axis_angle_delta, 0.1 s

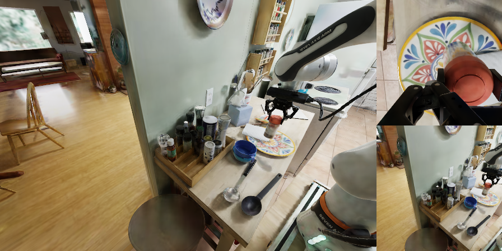R 337 -235 184, -2 3 -100, 98 18 -2, 57. Camera 108 482 568, 66 -49 -57, -59 -81 0

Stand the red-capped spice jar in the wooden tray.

position: 0.1 8.7 1.9; rotation: -0.74 -0.46 -0.49 2.3; gripper: 1.7
